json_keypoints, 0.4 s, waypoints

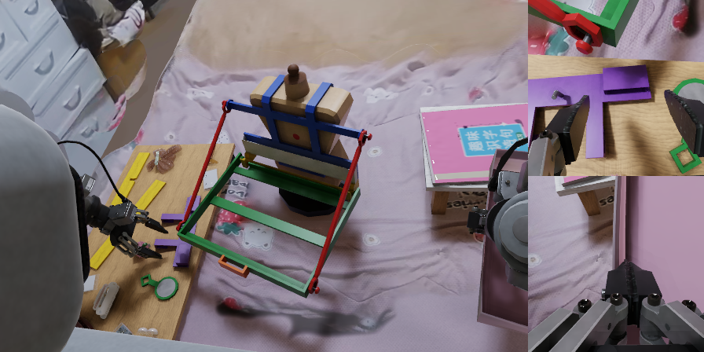R 429 -364 217, 54 -5 -84, -18 -98 -5, 3. L 418 308 108, 8 -55 -83, -99 -13 0, 61. Camera 1 -193 860, 61 29 -74, 19 -96 -22
{"right": {"points": [363.8, -357.0, 317.5, 431.2, -352.0, 217.7, 427.1, -375.1, 216.5]}, "left": {"points": [408.8, 374.5, 207.8, 377.9, 302.7, 108.1, 458.2, 313.3, 108.5]}}

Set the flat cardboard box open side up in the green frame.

{"right": {"points": [369.2, -236.7, 413.1, 436.1, -215.4, 315.3, 437.8, -235.3, 314.2]}, "left": {"points": [408.8, 374.6, 207.8, 377.8, 302.8, 108.1, 458.3, 313.5, 108.4]}}
